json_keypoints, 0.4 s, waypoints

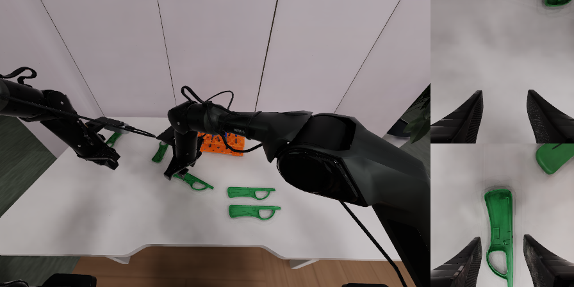R 326 102 58, 7 13 -99, 87 -48 0, 45. L 320 341 90, 11 -3 -99, -32 -95 0, 44. Camera 22 2 479, 71 1 -70, 2 -100 1
{"right": {"points": [317.7, 85.6, 177.0, 297.6, 117.4, 58.6, 354.3, 86.0, 58.3]}, "left": {"points": [305.9, 345.3, 209.5, 309.4, 310.9, 90.2, 329.8, 371.6, 90.5]}}

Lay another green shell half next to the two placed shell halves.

{"right": {"points": [318.4, 85.4, 172.3, 297.8, 115.6, 53.5, 354.3, 83.8, 53.3]}, "left": {"points": [305.8, 353.5, 209.2, 307.1, 318.5, 90.0, 331.7, 378.5, 90.2]}}
